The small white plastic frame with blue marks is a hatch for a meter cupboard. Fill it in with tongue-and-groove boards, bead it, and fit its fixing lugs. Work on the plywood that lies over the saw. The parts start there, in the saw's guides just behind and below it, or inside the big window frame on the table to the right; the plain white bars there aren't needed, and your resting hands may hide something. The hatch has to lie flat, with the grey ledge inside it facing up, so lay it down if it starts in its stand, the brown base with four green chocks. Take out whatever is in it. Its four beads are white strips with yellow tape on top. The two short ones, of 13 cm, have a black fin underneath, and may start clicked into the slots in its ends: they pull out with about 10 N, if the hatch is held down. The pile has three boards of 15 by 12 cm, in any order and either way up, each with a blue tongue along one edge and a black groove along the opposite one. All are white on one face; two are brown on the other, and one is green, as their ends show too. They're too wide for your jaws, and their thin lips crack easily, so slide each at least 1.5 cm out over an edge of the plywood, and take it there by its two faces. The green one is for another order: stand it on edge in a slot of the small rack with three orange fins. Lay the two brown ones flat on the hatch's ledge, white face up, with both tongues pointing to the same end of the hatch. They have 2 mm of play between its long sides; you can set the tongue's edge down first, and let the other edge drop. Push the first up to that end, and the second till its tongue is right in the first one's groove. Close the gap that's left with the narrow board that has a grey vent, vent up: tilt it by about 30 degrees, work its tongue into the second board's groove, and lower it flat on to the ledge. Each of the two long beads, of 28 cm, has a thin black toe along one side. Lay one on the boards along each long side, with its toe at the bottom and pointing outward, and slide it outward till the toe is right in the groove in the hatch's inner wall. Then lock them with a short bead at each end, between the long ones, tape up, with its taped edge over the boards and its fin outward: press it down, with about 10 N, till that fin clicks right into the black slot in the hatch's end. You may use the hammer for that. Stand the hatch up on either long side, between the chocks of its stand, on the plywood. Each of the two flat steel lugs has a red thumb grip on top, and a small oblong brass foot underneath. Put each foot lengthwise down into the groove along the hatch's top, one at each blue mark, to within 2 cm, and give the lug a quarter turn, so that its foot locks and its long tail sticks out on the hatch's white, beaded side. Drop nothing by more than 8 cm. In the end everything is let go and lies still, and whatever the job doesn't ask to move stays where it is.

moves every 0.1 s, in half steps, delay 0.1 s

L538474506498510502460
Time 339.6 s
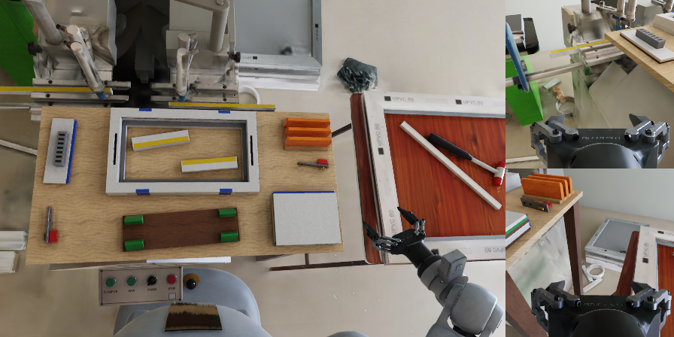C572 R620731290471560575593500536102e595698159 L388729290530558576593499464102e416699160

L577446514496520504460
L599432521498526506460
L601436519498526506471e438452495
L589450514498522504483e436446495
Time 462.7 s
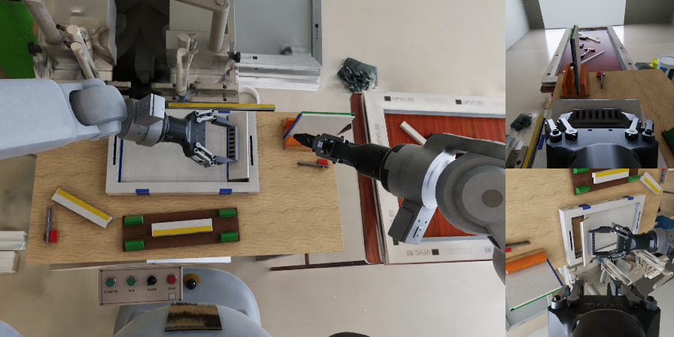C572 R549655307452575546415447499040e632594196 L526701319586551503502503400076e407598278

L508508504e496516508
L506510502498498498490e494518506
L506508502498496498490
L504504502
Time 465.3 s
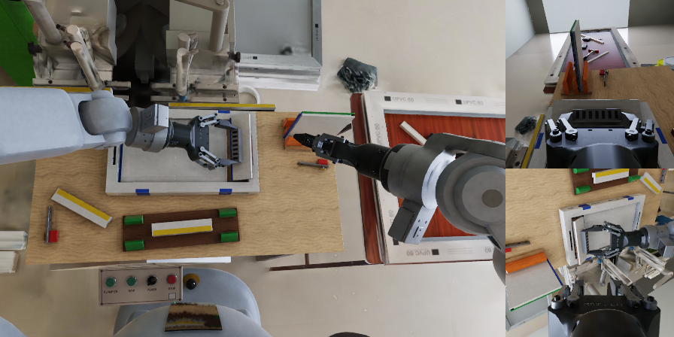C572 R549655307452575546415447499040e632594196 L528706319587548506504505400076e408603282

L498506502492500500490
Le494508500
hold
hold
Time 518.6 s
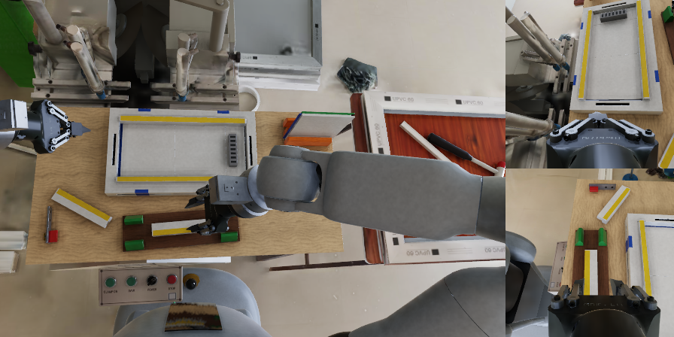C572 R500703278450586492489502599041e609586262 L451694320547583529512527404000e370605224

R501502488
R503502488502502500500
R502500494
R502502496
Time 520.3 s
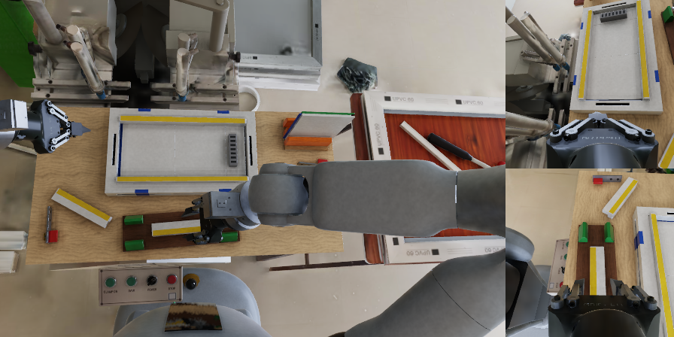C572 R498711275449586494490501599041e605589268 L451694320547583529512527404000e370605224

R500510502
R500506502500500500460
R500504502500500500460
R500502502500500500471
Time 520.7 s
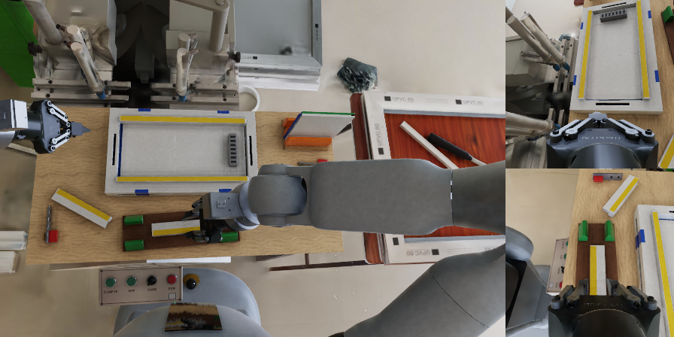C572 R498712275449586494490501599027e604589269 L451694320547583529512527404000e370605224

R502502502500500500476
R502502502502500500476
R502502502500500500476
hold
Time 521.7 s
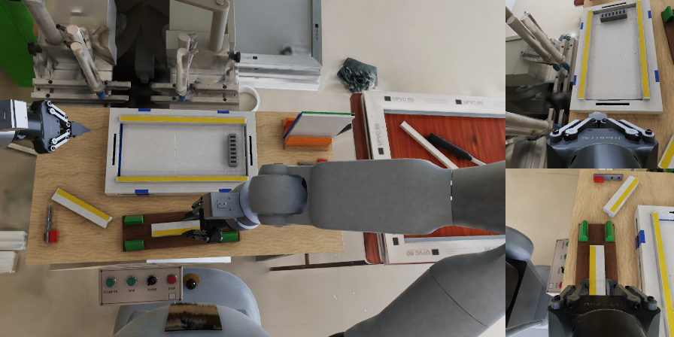C572 R498712275450586494490502599025e605589268 L451694320547583529512527404000e370605224

R507434526504520502490
R518470533504532502490
R526492531502536502490
R526494531500536502490
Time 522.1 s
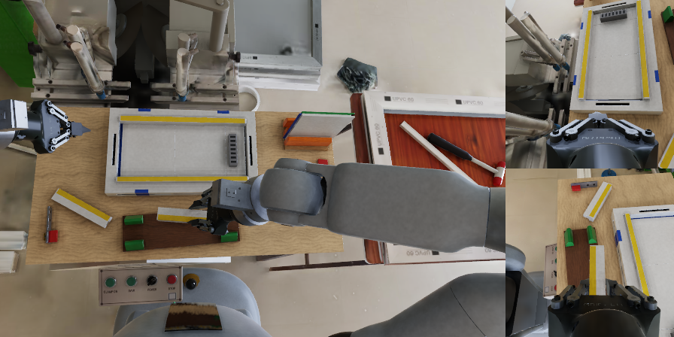C572 R502702281450586504508500600025e610585259 L451694320547583529512527404000e370605224

R527494529500534500490e509486472
R526494533500534500490e501480472
R526494533500536500490
R526494533500536500490
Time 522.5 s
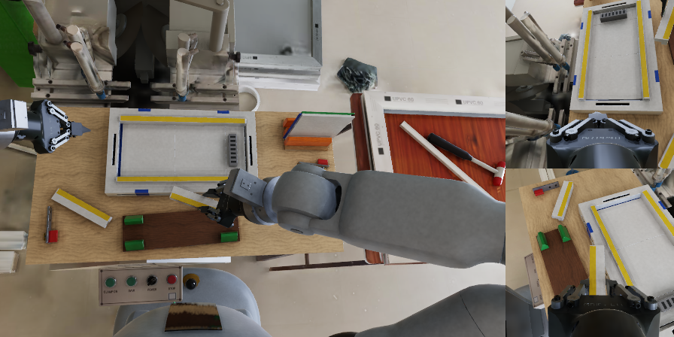C572 R507702287452586515531501595025e613584254 L451694320547583529512527404000e370605224

R526494531502534500490
R526494533502536500490
R526494531500536500490
R526494533500534500490
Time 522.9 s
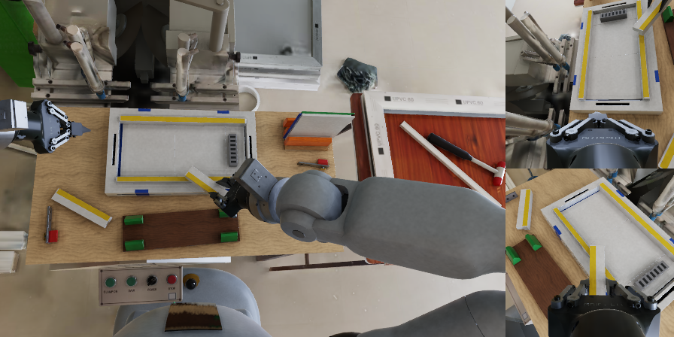C572 R514701295459587529559501581025e614582251 L451694320547583529512527404000e370605224

R526494533502534500490
R526494535502536500490
R524494533500536500490
R524494535500534500490
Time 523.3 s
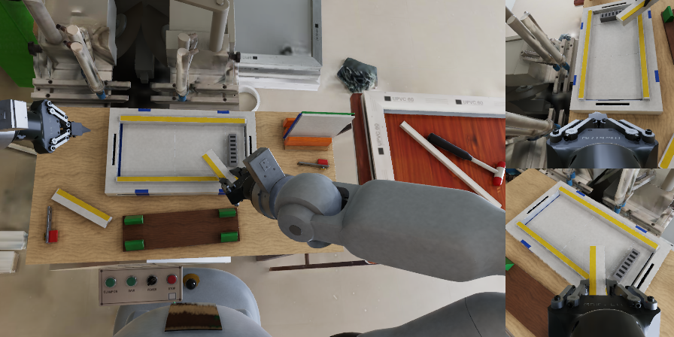C572 R520701303469587539579501561025e612580251 L451694320547583529512527404000e370605224

R524490539502534500490
R524490537502536500490
R522490537502536500490e503516522
R522492537502534500490e511528529
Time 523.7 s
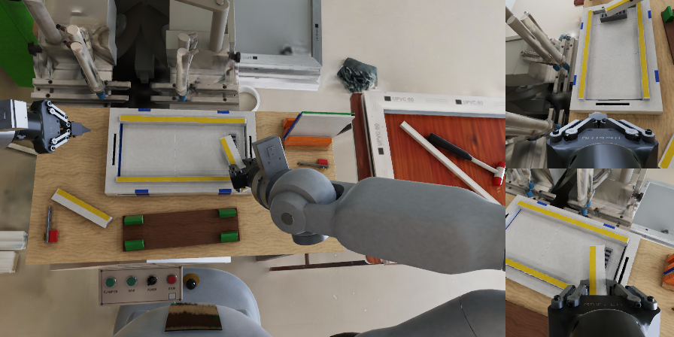C572 R525700309479587545591501541025e609578252 L451694320547583529512527404000e370605224

R516494535502534504490
R516492531502530502490
R511494521500520500490e528552533
R501502514500514502490e529556531
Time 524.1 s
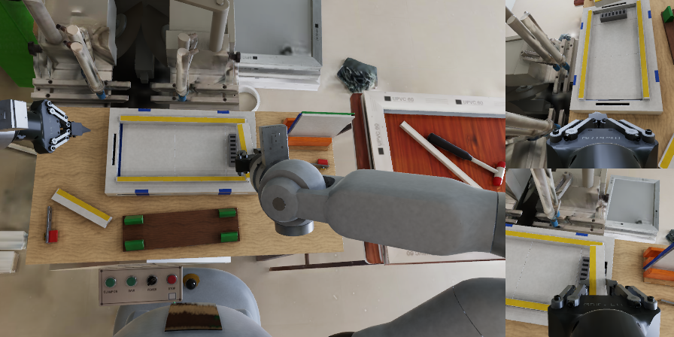C572 R532699316493587550599499516025e610584258 L451694320547583529512527404000e370605224

R498510510500510504490
R498512508500506502490
R502508508502506500490e515538519
R502508506e521548521
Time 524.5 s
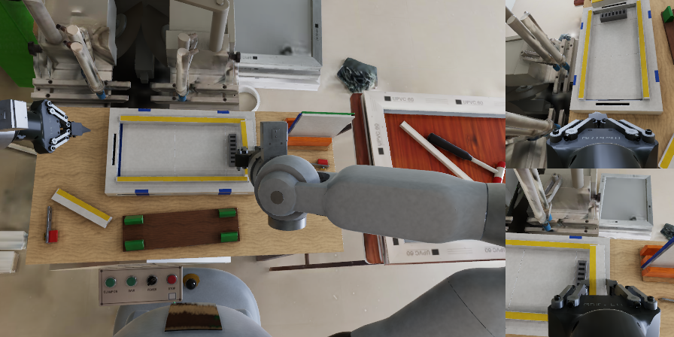C572 R532701318495587550600501509025e613591262 L451694320547583529512527404000e370605224

R496506502500504504490
R498504504500506502490
R500504506e511536516
R496502504500504500490e517546515
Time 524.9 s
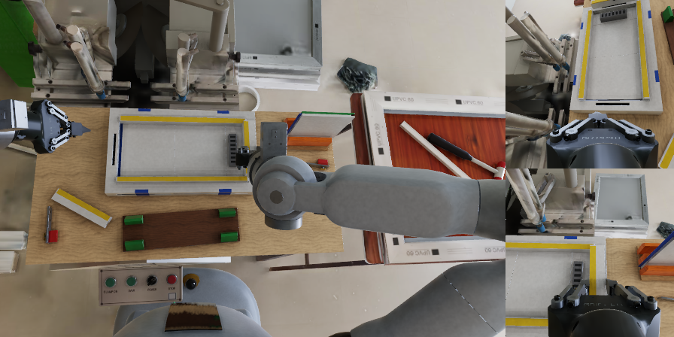C572 R533703319497586550600500505025e615597265 L451694320547583529512527404000e370605224

R494502502
R492496502
R496494502
R496494502
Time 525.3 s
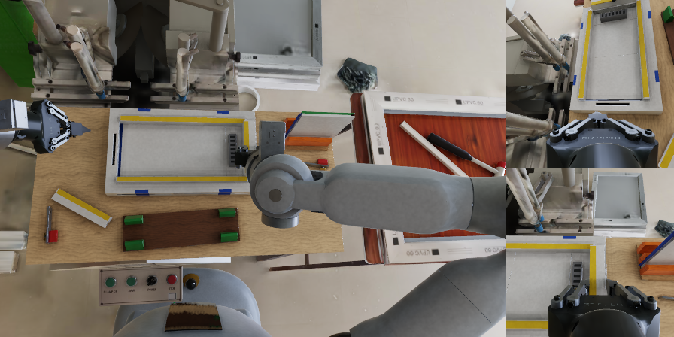C572 R533704320498587550600500504025e617603268 L451694320547583529512527404000e370605224

R498496502
R498496502
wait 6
R500498498500498502490
hold
R500506496e516530503
R500512496e514540509
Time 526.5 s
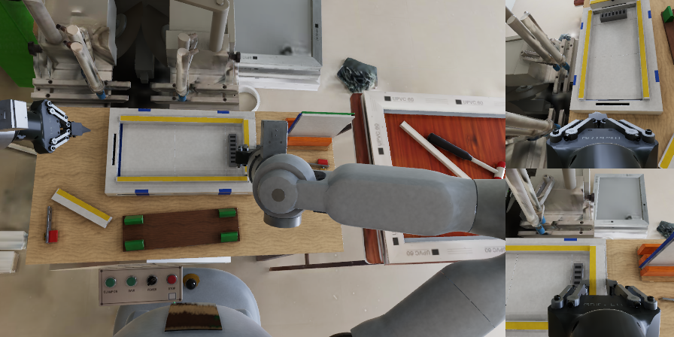C572 R533703320497586550600501504026e618603267 L451694320547583529512527404000e370605224

R498514492
R498512494
R500512496
R500512496e506524506
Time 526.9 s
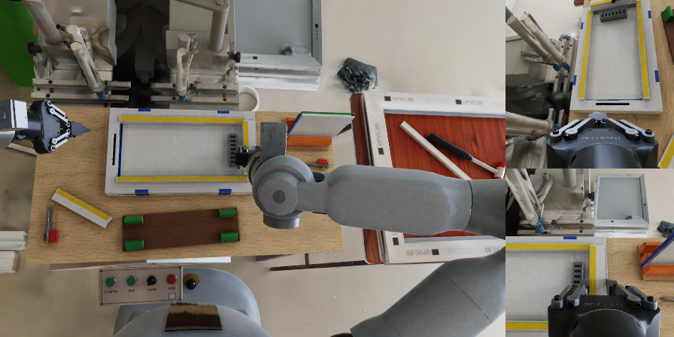C572 R533705320497586551600501504026e620609268 L451694320547583529512527404000e370605224

R500510496e508526504
R500506496
R500504498
R498506498
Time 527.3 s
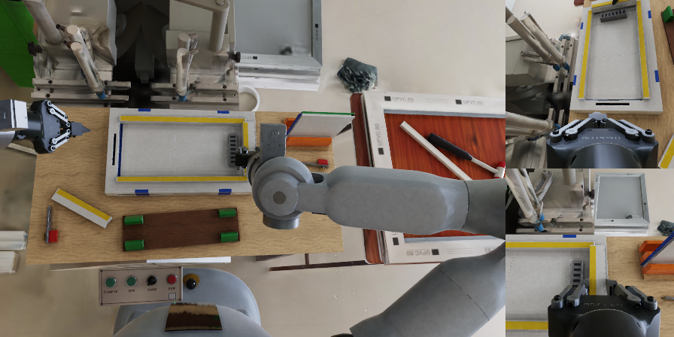C572 R533706320497586550600501504026e621612269 L451694320547583529512527404000e370605224

R498506496
R498504496e502510502
Re502510502
hold
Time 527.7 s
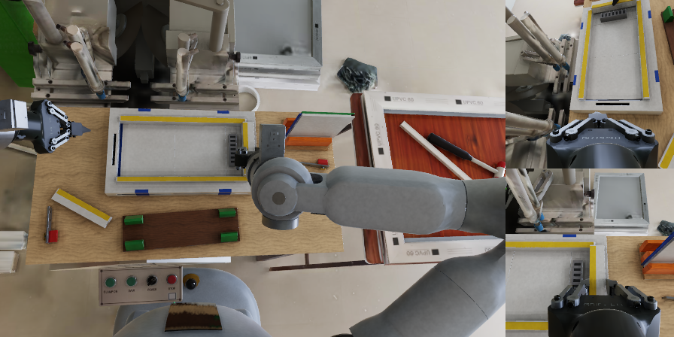C572 R533707320497586550600501504026e621613270 L451694320547583529512527404000e370605224

hold
hold
R500504498
R500506498
R500508498
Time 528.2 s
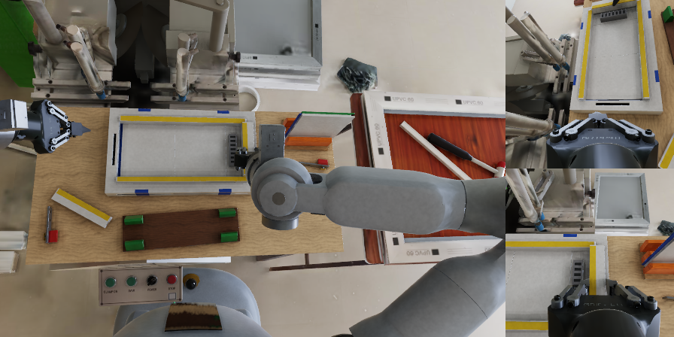C572 R533707320497586550600501504026e621614270 L451694320547583529512527404000e370605224

R500508498
R500510498
R500510498e502514504
R500506498e504514502
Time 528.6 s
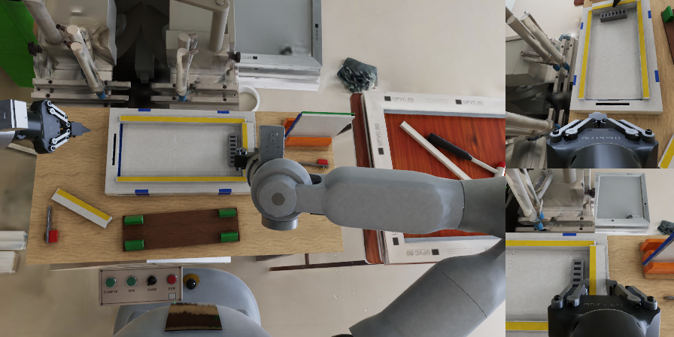C572 R533708320497586551600501504026e621614270 L451694320547583529512527404000e370605224

R500504496
R500504496
R500504496
R500504498
R500504498
R500504498
R500504496
R500504496
R500504498
R500504498
R500504498
R500504498
R500504498500500500514
R500502498500500500512
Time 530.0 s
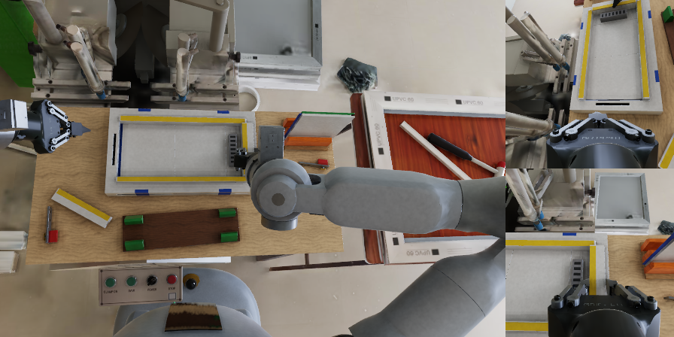C572 R533708320497586551600501504026e622616270 L451694320547583529512527404000e370605224

R500502498500500500510
hold
hold
hold
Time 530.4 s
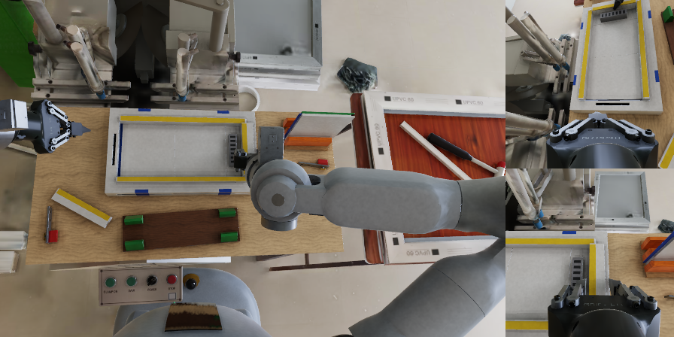C572 R533709319497586550600501504036e622616270 L451694320547583529512527404000e370605224

hold
R500450500
R500404500
R497422512
R499470512e508504494
R502496504e506512500
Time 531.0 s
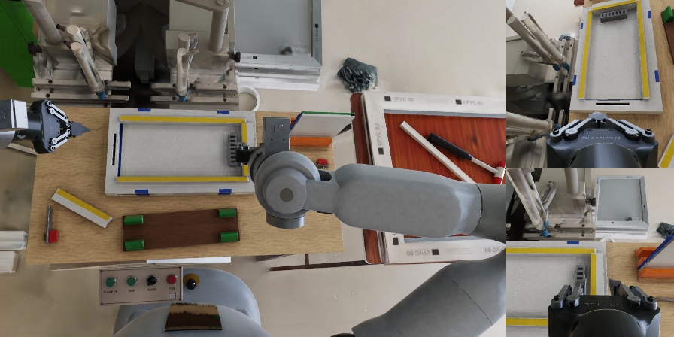C572 R533697319497586550600501505036e623611267 L451694320547583529512527404000e370605224

hold
R500496502
R502496502
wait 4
L497508474498510510514
L492518450495520520511
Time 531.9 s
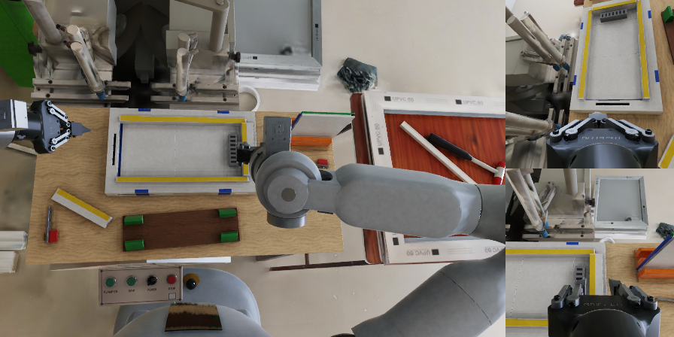C572 R533697319497586551600501504036e623613267 L451694319546584529510527404001e370604225

L495520440491524524519
L493522440491524526512
L493522440491524526519e519468513
L495522438491524524514e519474513
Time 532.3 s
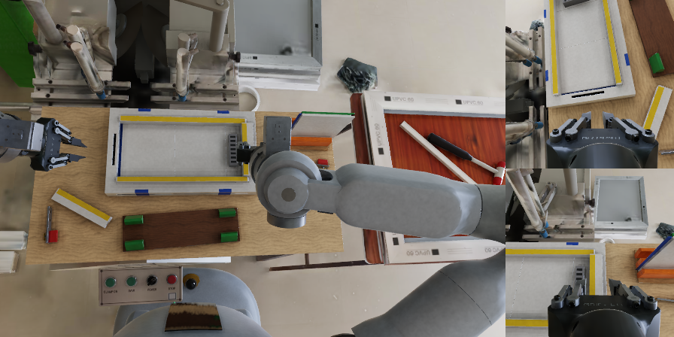C572 R533697319497586551600501504036e623613267 L448698308534592517490522403021e375596226

L495520440491524524518
L493520440491524524511
L495520444493524522509
L496518450493520520500
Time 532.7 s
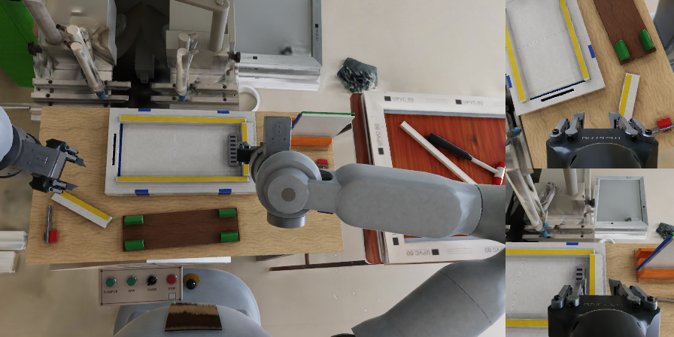C572 R533697319497586551600501504036e623613267 L447702298521597509474514405040e379590229

L496514460495516516500
L497508478496508508500e506496510
L499506480496506508500e504498510
L499506480498508508500
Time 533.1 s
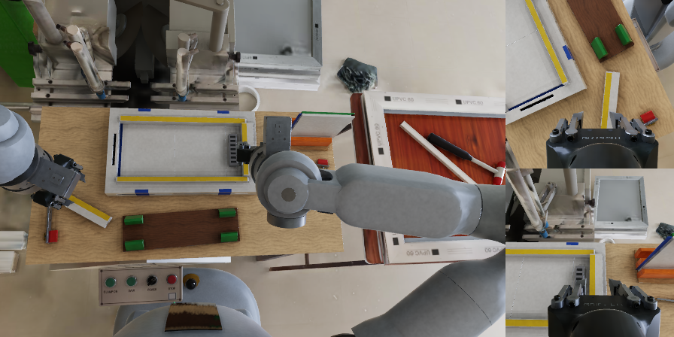C572 R533697319497586551600501504036e623613267 L446704290510599503462507408043e383586232

L499508478498510508500
L499506482496506506500
L499504486496506506500
L497504488498506506500
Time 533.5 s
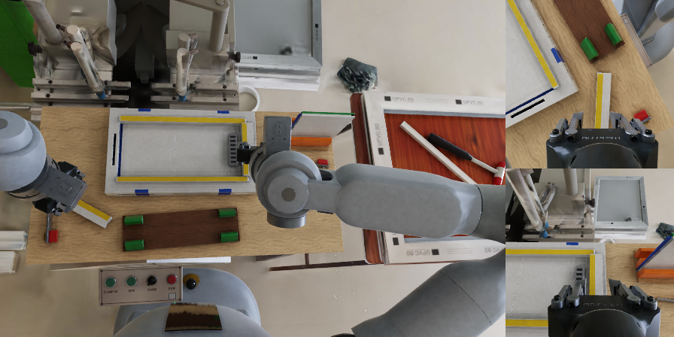C572 R533697319497586551600501504036e623613267 L445705287506600501457504410043e385584233

L497506486498506506500
L499506486498504504500
L500504490498504504500
L498502494
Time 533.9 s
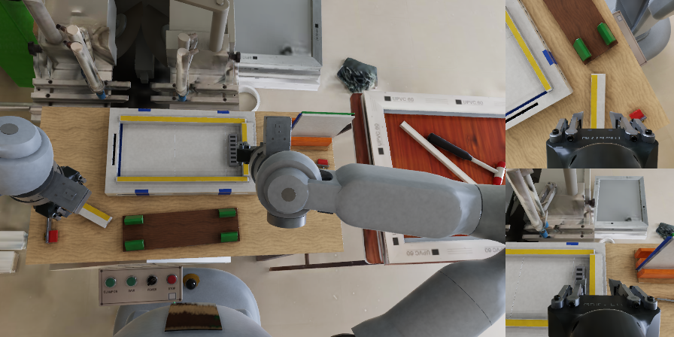C572 R533697319497586551600501504036e623613267 L445706285503600500455501411043e386583235

hold
hold
hold
L500516496
L502528498
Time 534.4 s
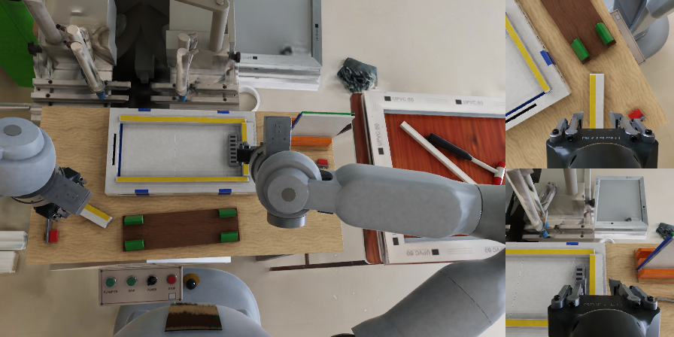C572 R533697319497586551600501504036e623613267 L445707285502600500454501411043e387583236

L500532494
L500526496
L500520496498500502500
L500516498
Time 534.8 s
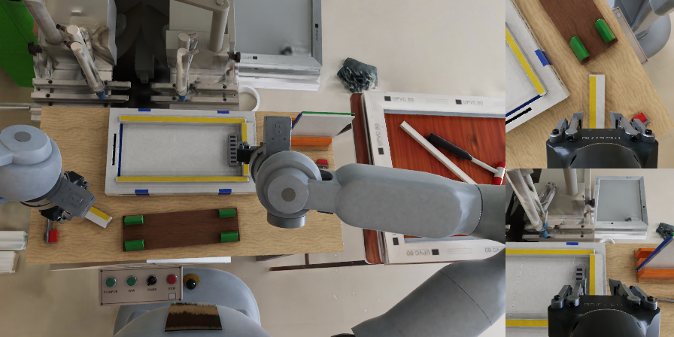C572 R533697319497586551600501504036e623613267 L445712284501600500454500411043e387584239

L500508500
L500508502
L500510502
L500512500
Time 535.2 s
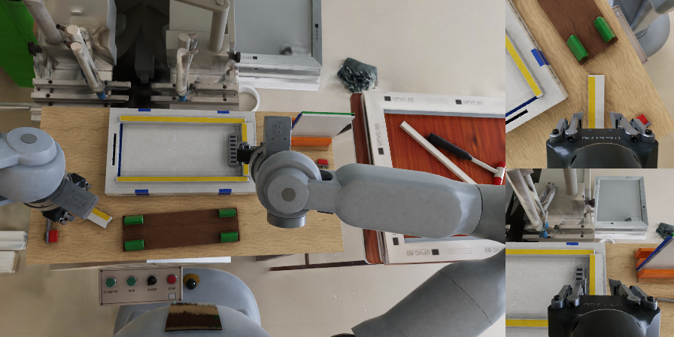C572 R533697319497586551600501504036e623613267 L445714284501600499454500411043e388584241

L500512500
L500510500e510492510
L500504500500500502460e510492506
L498502498500500502460
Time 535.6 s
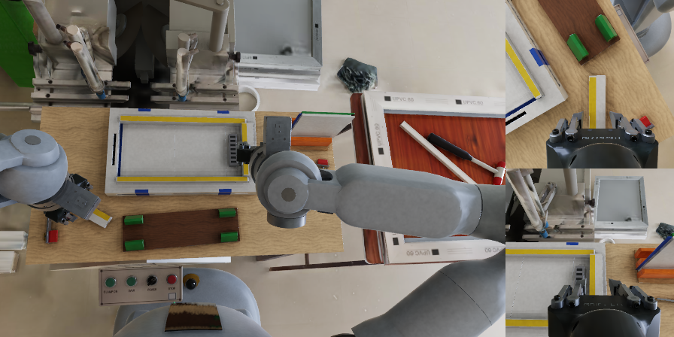C572 R533697319497586551600501504036e623613267 L445716284501600499454500411038e389584243

L500500498500500500468
L500500500500500500474
L500500500500500500474
L500500500500500500474
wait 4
L502462502500504500490
L504424506500506500490
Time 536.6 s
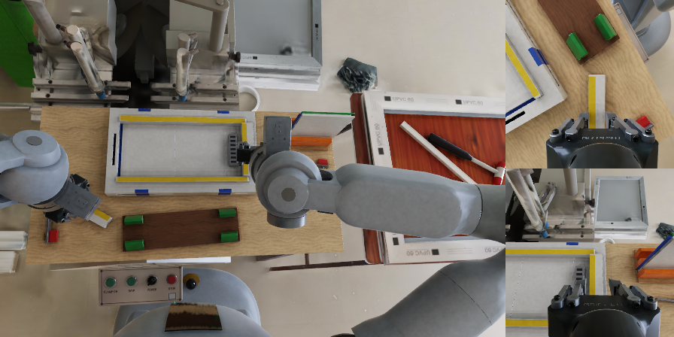C572 R533697319497586551600501504036e623613267 L445716284500600499454500411026e389584243

L514438531502518498490
L516470545502532500490e509498516
L516486545502534500490e512504533
L522488545502534500490
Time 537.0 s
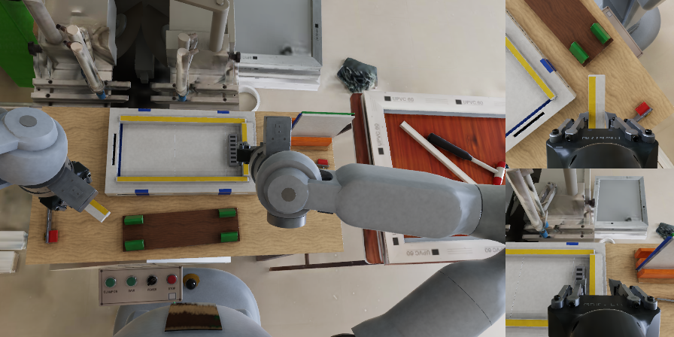C572 R533697319497586551600501504036e623613267 L447706288500600499439499421026e390581241

L520490545500534500490
L520490545500534500490
L518490545502534500490
L520490545502536500490e508512534
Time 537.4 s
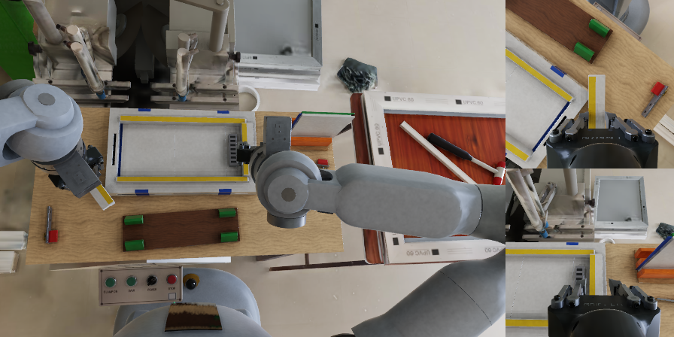C572 R533697319497586551600501504036e623613267 L452704297500600499421499439026e394581247

L520490543500536500490e506516536
L522490545500534498490
L522490545502534500490
L522490545502534500490
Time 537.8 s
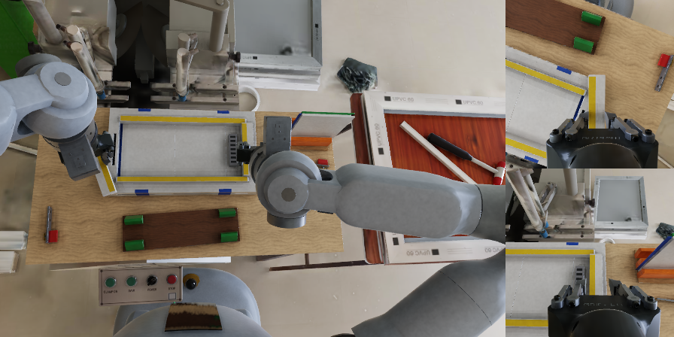C572 R533697319497586551600501504036e623613267 L455702305500600499407499463026e396583254

L522490541500532500490
L518492539500526500490e505518528
L516494531500520498490e497520522
L511504519500514498490
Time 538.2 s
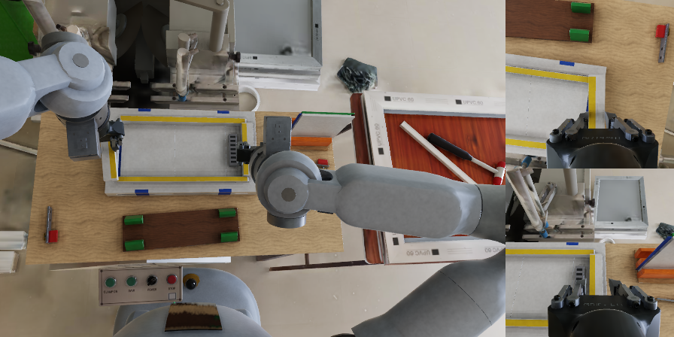C572 R533697319497586551600501504036e623613267 L459700312499600499401499484026e399584259

L507510516502510498490
L506512510500508500490
L506510508
L506508508500504500490e495518512
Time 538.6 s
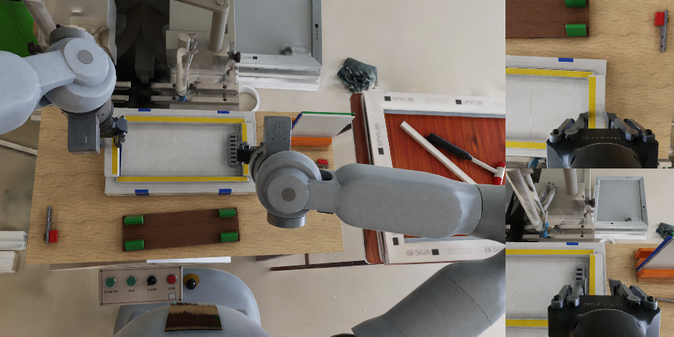C572 R533697319497586551600501504036e623613267 L460702315499600499400499491026e399587262

L506508508500506498490e488522511
L506508508500506498490
L506506508
L504504504
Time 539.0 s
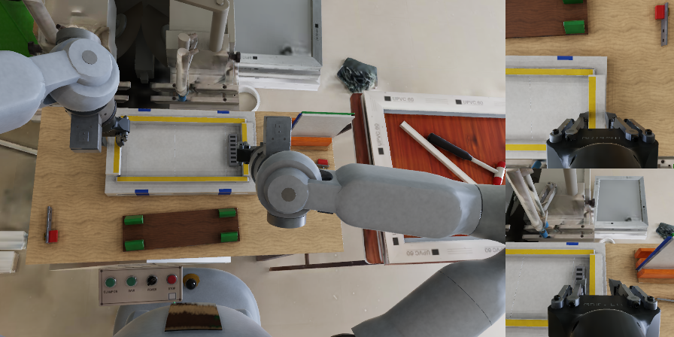C572 R533697319497586551600501504036e623613267 L460704316499600499400499495026e399589264

L504502502
L504500502
hold
Le494508502
Le494508502
hold
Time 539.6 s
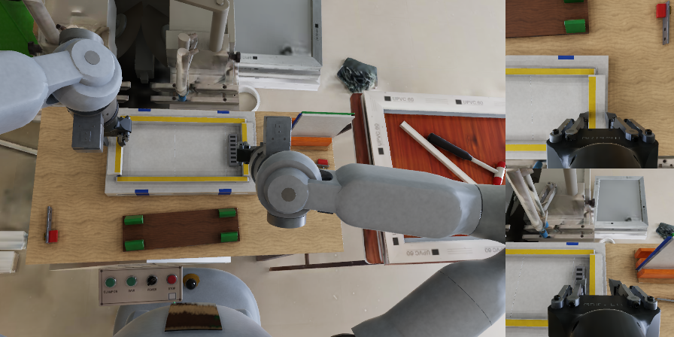C572 R533697319497586551600501504036e623613267 L461705316499600499400499495026e399590265

hold
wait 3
L498504500
L496506500500502498490
L498510498
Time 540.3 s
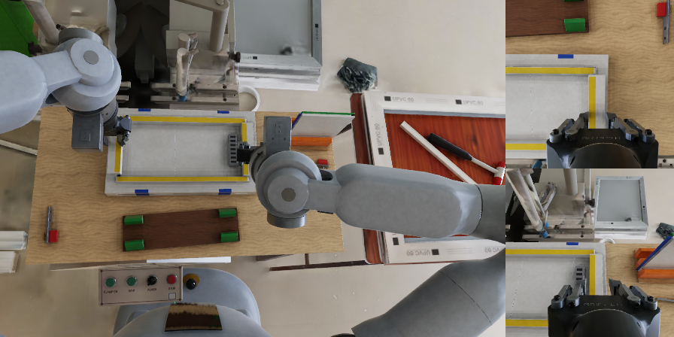C572 R533697319497586551600501504036e623613267 L461705317499600499400499495026e398591265

L500514496
L502512496
L500510496
L500512496e492516506
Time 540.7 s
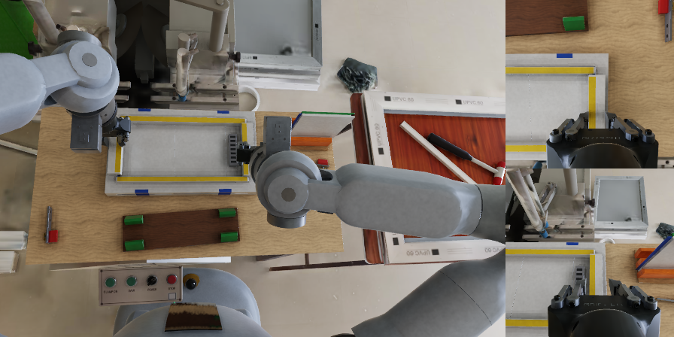C572 R533697319497586551600501504036e623613267 L461706317500600499400500496026e397592265

L500512496e492518508
L500506496
L500502498
L500504498
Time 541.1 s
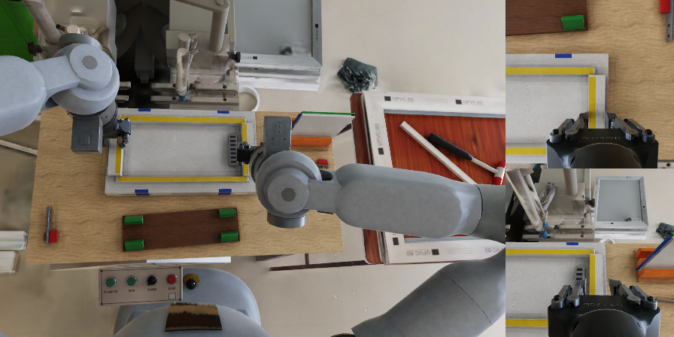C572 R533697319497586551600501504036e623613267 L461708316500600499400500496026e396594266

L502506498
L502504498
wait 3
L502502498
L502506498
L502508498
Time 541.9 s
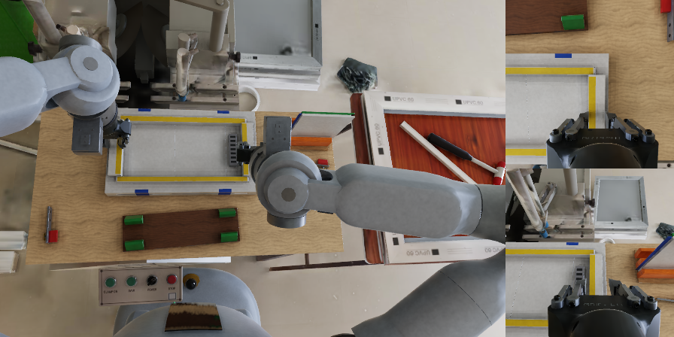C572 R533697319497586551600501504036e623613267 L461709316500600499400500496026e396595266

L500508498
L500508498
L500510498
L500508498
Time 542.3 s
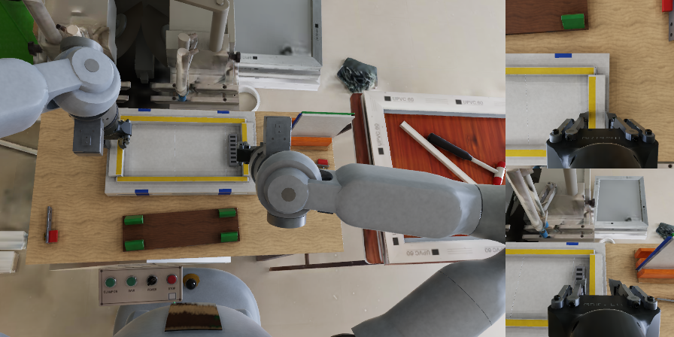C572 R533697319497586551600501504036e623613267 L461710316500600499400500496026e396595267

L500504498
hold
hold
L500502498
L500504500
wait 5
L500504498
L500504498
L500504498
L500504498
L500504498
L500504498
L500504498
L500504498
L500504498
L500504498
L500504498
L500504498
L500504498
L500504498
L500504498500500500514
L500504498500500500510
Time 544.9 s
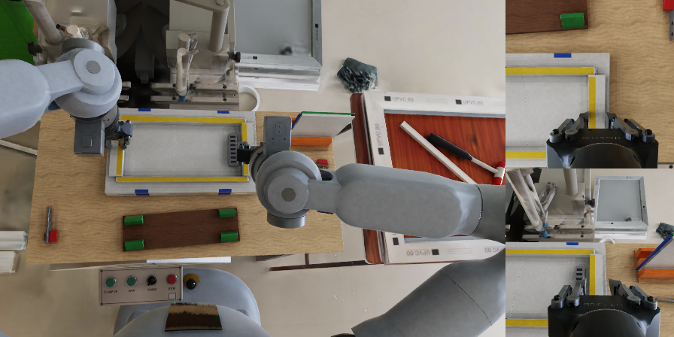C572 R533697319497586551600501504036e623613267 L461711316500600499400500496026e396595267

L500504498500500500508
L494504498
L494504498
L494504498
L494456498
L494406498
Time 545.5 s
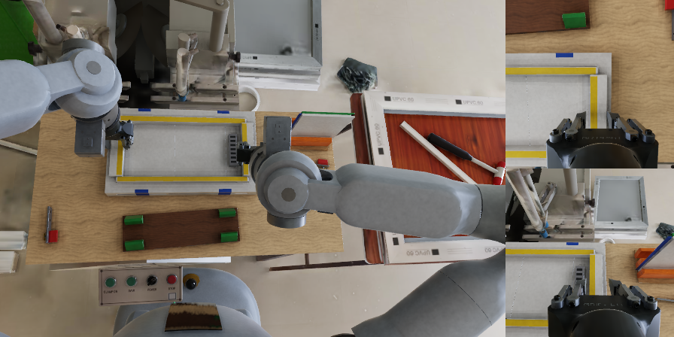C572 R533697319497586551600501504036e623613267 L461710316500600499400500496034e396595267

L502422510
L503472512e492504494
Le492514504
L504498502
